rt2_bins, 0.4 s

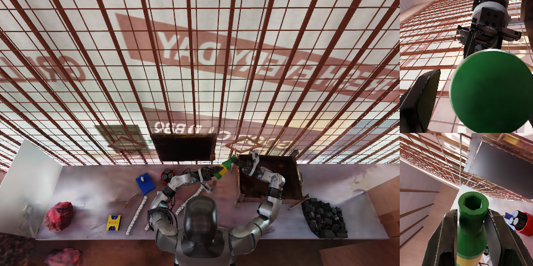R 344 -122 287, 38 91 17, 41 0 -91, 22. L 302 -76 271, 21 -95 23, 26 -18 -95, 69. Camera -89 0 1191, 54 3 -84, 4 -100 -2

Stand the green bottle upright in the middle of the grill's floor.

0 120 105 132 105 116 115 255 121 172 114 123 159 134 36
